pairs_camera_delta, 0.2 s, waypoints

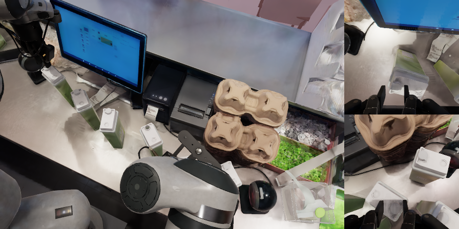R 46 164 676, 27 17 95, 67 68 -31, 35. L -455 -184 851, -8 60 80, 92 36 -18, 34. Camera 906, 0 -45 -89

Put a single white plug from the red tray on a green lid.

R: position x=+1 y=-3 z=-13 rotation rx=-0.9 ry=+1.1 rz=-0.4 grip=-1 | L: position x=+1 y=-2 z=-13 rotation rx=+0.2 ry=+0.2 rz=+0.3 grip=-1
